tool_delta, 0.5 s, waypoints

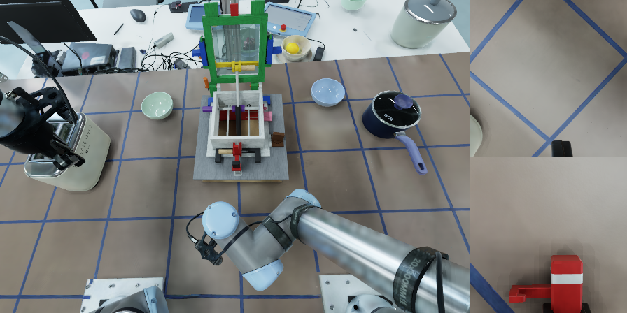R -60 777 71, 0 100 0, -80 0 60, 19. L -405 462 208, 0 100 0, 70 0 -71, 1. Camera 795, -5 91 41, 100 6 0

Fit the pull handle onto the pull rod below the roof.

R465474415520530526481 L657510519523552512565
